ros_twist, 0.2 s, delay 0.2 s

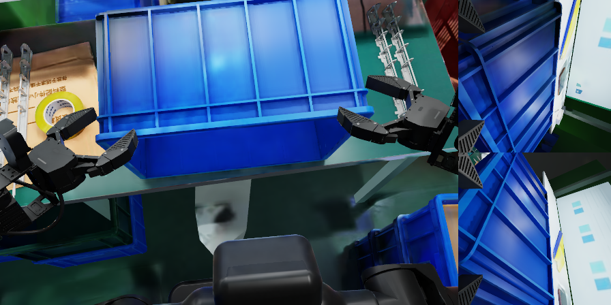R 393 -200 406, 63 73 -28, 67 -69 -29, 108. L 384 219 401, 69 -66 -30, -60 -75 29, 108. Camera 37 37 1091, 35 -2 -94, -9 -100 -2

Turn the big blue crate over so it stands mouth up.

right_twist: {linear: {x: 0.037, y: -0.014, z: -0.003}, angular: {x: -0.02, y: -0.01, z: -0.03}}
right_gripper: {position: 0.108}
left_twist: {linear: {x: 0.030, y: -0.005, z: 0.001}, angular: {x: 0.02, y: -0.01, z: 0.00}}
left_gripper: {position: 0.108}
